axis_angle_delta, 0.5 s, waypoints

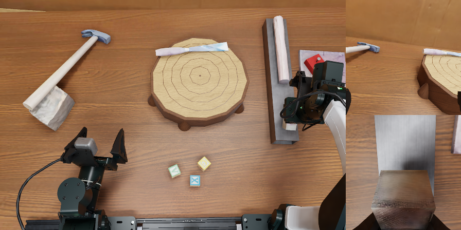R 307 -305 102, 22 1 -98, -9 -100 -3, 30. L 239 221 179, 98 -15 -11, -13 -97 19, 98. Camera 32 38 900, 33 0 -94, -2 -100 -1

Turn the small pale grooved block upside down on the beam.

right position: 1.2 -0.3 -1.1; rotation: -0.01 1.00 0.08 22.9; gripper: 1.8
left position: 0.0 0.0 0.0
